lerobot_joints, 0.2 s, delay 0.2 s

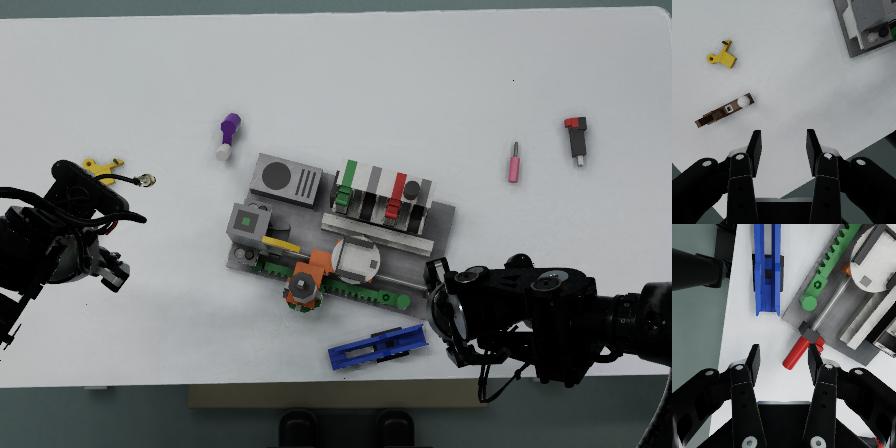R joints 98 -21 -25 102 55 -44 -28, 294 -118 119, 6 3 -100, 96 27 7, 50. L joints -125 44 65 -91 71 -37 -18, 374 332 205, 17 -1 -98, -60 -80 -10, 44. Camera 186 27 1243, 21 0 -98, -1 -100 0
{"right_j1.pos": 98.1, "right_j2.pos": -20.9, "right_j3.pos": -25.4, "right_j4.pos": 101.6, "right_j5.pos": 54.9, "right_j6.pos": -44.2, "right_j7.pos": -28.3, "right_grip.pos": 56, "left_j1.pos": -125.1, "left_j2.pos": 44.1, "left_j3.pos": 64.6, "left_j4.pos": -91.0, "left_j5.pos": 70.9, "left_j6.pos": -37.3, "left_j7.pos": -17.7, "left_grip.pos": 50}

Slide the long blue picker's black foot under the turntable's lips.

{"right_j1.pos": 101.6, "right_j2.pos": -3.1, "right_j3.pos": -29.5, "right_j4.pos": 94.7, "right_j5.pos": 75.9, "right_j6.pos": -44.4, "right_j7.pos": -18.4, "right_grip.pos": 56, "left_j1.pos": -124.8, "left_j2.pos": 44.6, "left_j3.pos": 64.8, "left_j4.pos": -90.8, "left_j5.pos": 71.0, "left_j6.pos": -37.1, "left_j7.pos": -17.5, "left_grip.pos": 50}
